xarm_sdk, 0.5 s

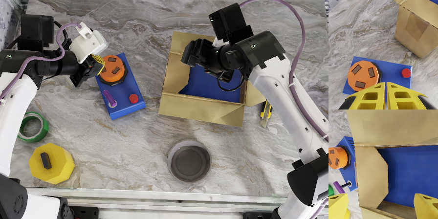R 386 -67 225, 33 39 -86, -17 -87 -46, 69. L 379 192 238, 41 -57 -71, -81 -58 -1, 0. Camera -3 -5 935, 35 3 -94, 4 -100 -2
right.set_servo_cartesian([386.3, -66.9, 225.5, -151.6, -12.6, -17.6])
right.set_gripper_position(628)
left.set_servo_cartesian([378.9, 191.9, 237.9, -179.4, -44.6, -54.7])
left.set_gripper_position(0)

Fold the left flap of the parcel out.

right.set_servo_cartesian([392.0, -39.1, 226.3, -143.4, -10.5, -16.9])
right.set_gripper_position(632)
left.set_servo_cartesian([379.1, 191.8, 238.1, -179.3, -44.7, -54.9])
